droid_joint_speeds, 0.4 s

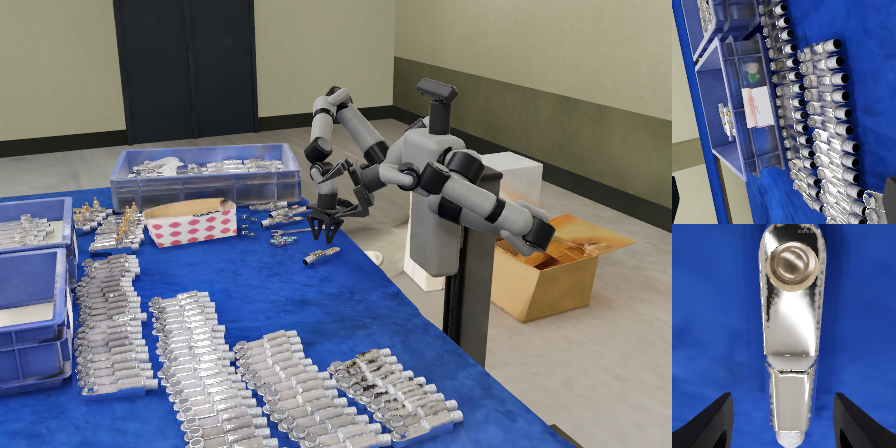R joints 40 148 85 -135 -2 -43 -47, 319 -46 64, 15 7 -99, -51 86 -2, 44. L joints 45 72 97 -149 25 1 -53, 390 229 276, 81 -38 -45, -41 18 -89, 89. Camera 910 1703 780, -32 -88 -34, -94 34 0

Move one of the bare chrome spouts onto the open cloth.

[0.18, -0.06, 0.01, -0.06, -0.25, 0.18, 0.03, 0.51, 0.00, 0.00, 0.00, 0.00, 0.00, 0.00, 0.00, 0.01]
